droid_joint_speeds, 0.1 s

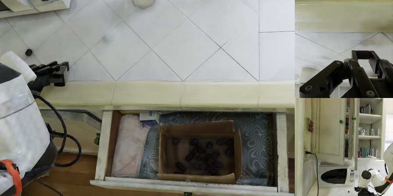R joints -14 14 8 -129 -89 159 107, 612 -70 45, 50 -38 -78, 54 84 -6, 27. Camera 174 -311 711, 38 11 -92, -35 -90 -26

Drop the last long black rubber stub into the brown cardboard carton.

[-0.44, -0.32, -0.15, -0.48, 1.52, 0.43, -1.91, 1.00]
